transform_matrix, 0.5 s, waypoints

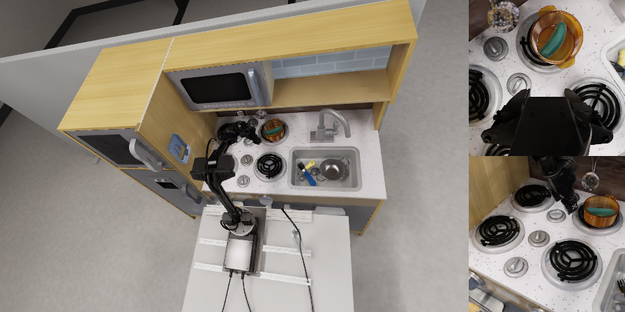R 333 -4 164, 34 -18 -92, -55 -84 -4, 44. Camera -198 -251 988, 45 32 -83, 16 -95 -28
matrix: 0.766 -0.547 0.337 0.333 -0.520 -0.836 -0.176 -0.004 0.378 -0.041 -0.925 0.164; gripper: 0.044

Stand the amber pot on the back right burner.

matrix: 0.762 -0.551 0.339 0.332 -0.522 -0.833 -0.181 -0.004 0.383 -0.039 -0.923 0.167; gripper: 0.045
